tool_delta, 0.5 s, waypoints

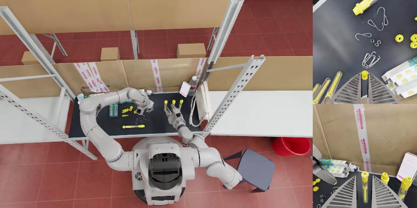R 96 1261 638, -28 42 86, 95 1 31, 33. L -50 1344 683, 17 94 30, -86 0 51, 13. Camera 1453, 0 89 46, 100 0 0

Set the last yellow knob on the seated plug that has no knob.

R499501499500500500502 L438444460511501529496
